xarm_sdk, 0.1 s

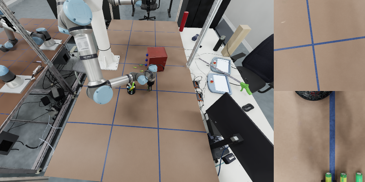R 514 -409 20, 0 0 -100, 1 100 0, 16. L 479 746 289, 12 2 -99, -17 -99 -4, 88. Camera 431 -1133 1009, -4 58 -82, 100 6 0
right.set_servo_cartesian([513.9, -408.9, 20.4, 179.9, -0.2, 179.1])
right.set_gripper_position(157)
left.set_servo_cartesian([479.2, 746.2, 289.5, -177.5, -6.8, -9.9])
left.set_gripper_position(850)

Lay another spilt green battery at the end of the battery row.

right.set_servo_cartesian([513.2, -408.0, 32.5, 179.9, -0.3, 179.3])
right.set_gripper_position(234)
